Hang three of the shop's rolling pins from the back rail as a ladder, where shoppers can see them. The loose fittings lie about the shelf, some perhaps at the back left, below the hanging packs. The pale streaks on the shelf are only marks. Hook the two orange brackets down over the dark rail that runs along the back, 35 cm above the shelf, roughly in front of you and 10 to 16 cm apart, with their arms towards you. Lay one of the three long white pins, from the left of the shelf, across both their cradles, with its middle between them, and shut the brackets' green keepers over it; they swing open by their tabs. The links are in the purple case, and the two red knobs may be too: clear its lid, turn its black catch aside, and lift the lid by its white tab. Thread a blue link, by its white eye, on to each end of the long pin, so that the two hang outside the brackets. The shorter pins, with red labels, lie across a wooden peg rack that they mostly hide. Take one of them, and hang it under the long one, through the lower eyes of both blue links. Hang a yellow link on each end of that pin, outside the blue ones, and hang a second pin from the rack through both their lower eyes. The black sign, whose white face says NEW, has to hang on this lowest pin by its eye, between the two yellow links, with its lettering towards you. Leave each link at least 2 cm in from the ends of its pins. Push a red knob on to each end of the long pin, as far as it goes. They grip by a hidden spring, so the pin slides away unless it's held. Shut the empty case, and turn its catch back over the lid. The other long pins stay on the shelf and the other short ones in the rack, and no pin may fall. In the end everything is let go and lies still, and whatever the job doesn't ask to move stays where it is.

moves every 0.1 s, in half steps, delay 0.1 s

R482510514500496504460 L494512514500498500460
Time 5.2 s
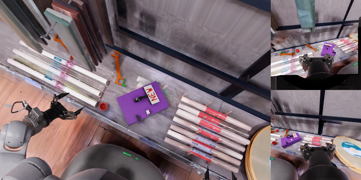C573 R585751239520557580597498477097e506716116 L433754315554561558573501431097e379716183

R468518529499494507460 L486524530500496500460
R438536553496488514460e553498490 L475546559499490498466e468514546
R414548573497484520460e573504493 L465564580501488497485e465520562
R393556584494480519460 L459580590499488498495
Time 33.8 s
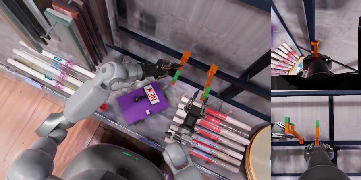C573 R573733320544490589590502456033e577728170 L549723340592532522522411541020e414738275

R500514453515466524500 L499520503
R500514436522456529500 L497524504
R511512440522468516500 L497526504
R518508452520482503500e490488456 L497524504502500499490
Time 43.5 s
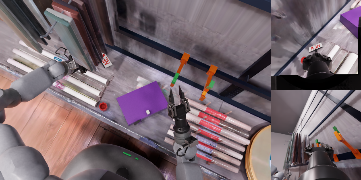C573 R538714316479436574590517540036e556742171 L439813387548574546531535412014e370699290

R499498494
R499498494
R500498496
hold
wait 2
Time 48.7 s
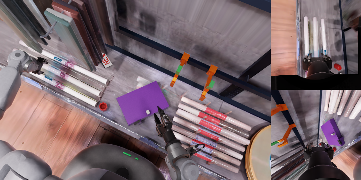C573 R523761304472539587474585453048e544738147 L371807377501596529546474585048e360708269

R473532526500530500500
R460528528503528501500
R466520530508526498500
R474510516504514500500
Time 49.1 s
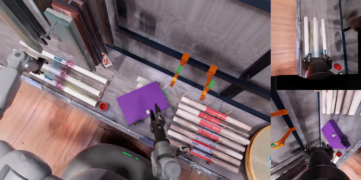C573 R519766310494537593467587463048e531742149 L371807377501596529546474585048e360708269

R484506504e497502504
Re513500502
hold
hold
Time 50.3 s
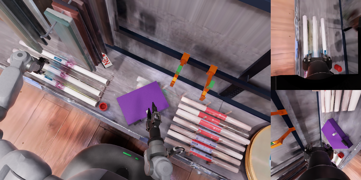C573 R517767310494537593466586463048e528743150 L372811379500595530547473584048e363710271

L499546507
L499532503
L501516502498500501468
L504508498498500501468
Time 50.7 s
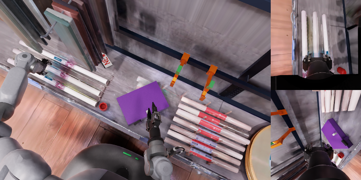C573 R517767310494537593466586463048e528743150 L372819381500596530546474585043e368714274

L503504496500500500478
L503504496500500500488
L503504496498500501488
L503504496498500501488
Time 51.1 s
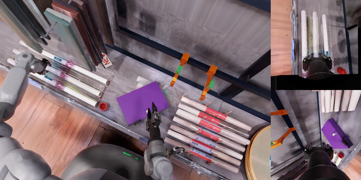C573 R517767310494537593466586463048e528743150 L372819381500596530546474585029e368714274

L503504496
L503504496
L504484498
L504464498
L503428510
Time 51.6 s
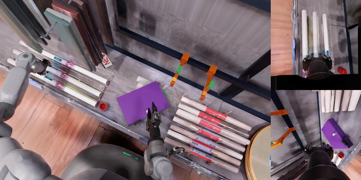C573 R517767310494537593466586463048e528743150 L373819380500596528546475585029e367713274

L502396524
L521384523509502495490
L537388514511504492490e469480471
L582422493521508484490e469502437
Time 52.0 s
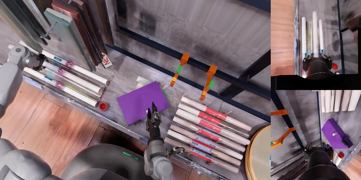C573 R517767310494537593466586463048e528743150 L375801381501596529546473585029e361709270

L621448481534510475490
L645472461536510474490
L644472464537508476490
L648470471537506476490
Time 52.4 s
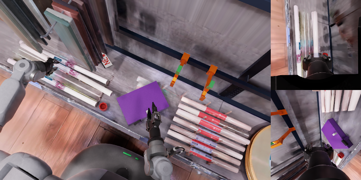C573 R517767310494537593466586463048e528743150 L397794375517586549543449574029e357713254

L644476469536502478490e541566415
L643480467535500481490e554570419
L648484464534498482490
L642484465529496487490
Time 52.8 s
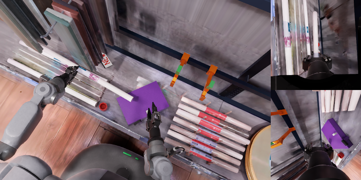C573 R517767310494537593466586463048e528743150 L429791368528565571534424556029e367726235

L641486463526496489490
L620484470520498491490
L598486475515498494490e560538473
L560484489511498499490e544526481
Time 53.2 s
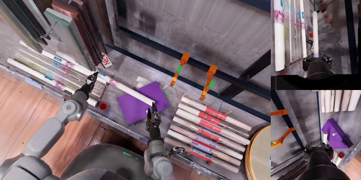C573 R517767310494537593466586463048e528743150 L452791360528553580529416546029e378735228

L542486494505500497490
L535484497506498499490
L547484491509498500490
L584478471507502501490
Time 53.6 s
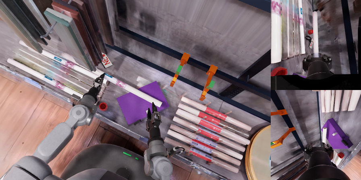C573 R517767310494537593466586463048e528743150 L459790358527551582528415544029e384738225

L607472459505502502490
L627460446501508502490
L625456438495512503490
L620440436490516503490
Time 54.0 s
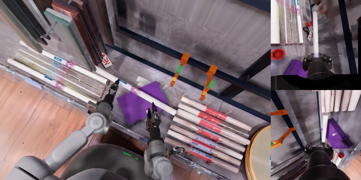C573 R517767310494537593466586463048e528743150 L480787347528552581533416543029e392742225

L616434433486520503490
L604428440485520501490
L588432444485520501490e527510560
L563444462489516501490e514504560
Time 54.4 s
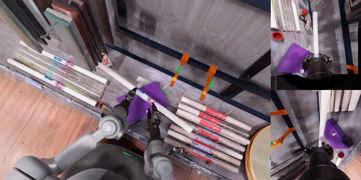C573 R517767310494537593466586463048e528743150 L501778332535563569542424549029e400745231

L542456477494512501490
L519476492
L508484502
L503492505
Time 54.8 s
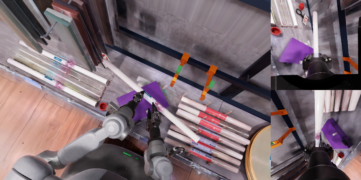C573 R517767310494537593466586463048e528743150 L509772327539567563546427550029e402746238

L502492504
L502492504
L502492504
L502494504
L499496503
hold
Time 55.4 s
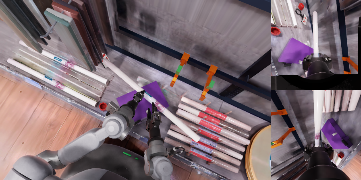C573 R517767310494537593466586463048e528743151 L509771328540567563546426549029e402746238

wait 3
R500508513
R501516527
R496520531
R494516528e523508531
R494512523e532506526
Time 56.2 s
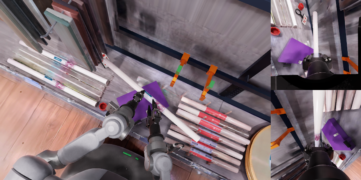C573 R517769315494537593466587464048e529745154 L509771328539567563546426549029e402746238

R497514515
R497514511
R499510507
R498506508e523500513
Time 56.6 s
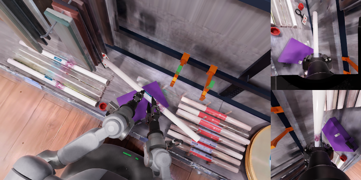C573 R517771318494537593466587463048e533745158 L509771328539567563546426549029e402746238

R497506511e526500515
R498510510
R498512510
R499508507
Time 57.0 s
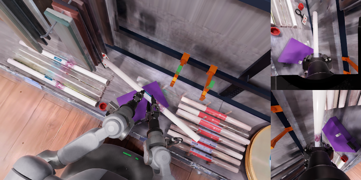C573 R517771320494537593466587463048e536746160 L509771328539567563546426549029e402746238

R497504504500502500467e513500507
R496502500500500500467e514498504
R496506497497498499477
R499504498498500501489
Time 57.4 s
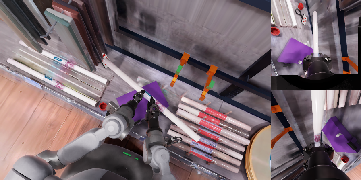C573 R517772321495537593466587464028e537746162 L509771328540567563546426549029e402746238

R498502501500500500489
R500502500500500500489
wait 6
L500500500500500500521
L500500500500500500521
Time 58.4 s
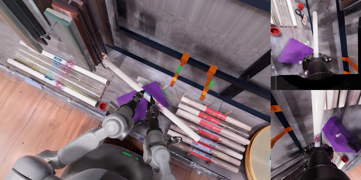C573 R517772321495537593466587463028e537746162 L509771328539567563546426549031e402746238

L502500499500500500516
R499492503
R499492503
R499494503
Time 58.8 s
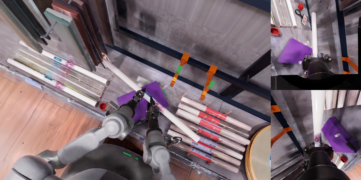C573 R517773321495538592466586463028e537746161 L509771328539567563546426549048e402746238

R499494503
R501496502
hold
L491486487
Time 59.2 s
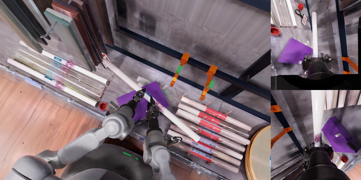C573 R517772321495538593466586463028e537746161 L509771328540567563546426549048e402746238

L482470471
R502490483500498500490 L458466447500506496515
R505480468500494500490 L437470432499510494515e398462457
R520466457498480501490e566470463 L409510435497518490510e349424442
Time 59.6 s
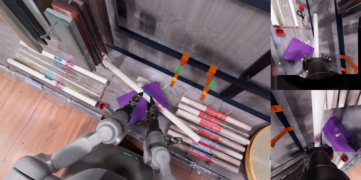C573 R516771319493537593466586463028e539745160 L503767320542567561546426549057e393742234

R535450454498470501490 L400540440495526487500
R544454468500478496490 L376568450495526491500
R533472480499488494490 L379564456499526489500
R516476483498488496490 L369572470503522494500
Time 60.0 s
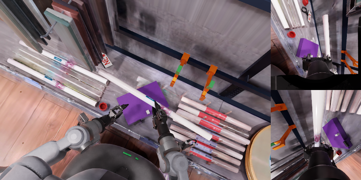C573 R520762312478538590472586457028e552739154 L484774307561562550546422542063e363721223

R517468482497486495490 L365572481507520496500e432388470
R529438473496480488490 L375564499511516499500e462424480
R535408463496474484490 L387556513513510500500
R544380468502480478490e566458501 L421536517510504502500
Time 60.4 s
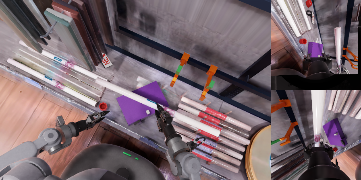C573 R523753307467542585481585451028e561733154 L461786304571555544546416529063e349700217

R549372474506486477490e554464503 L445528516506502503500
R551366484518496483490 L466512516508502502500
R562368494531504486490 L464514517508502502500
R567384498540512494490 L443518537516500505500
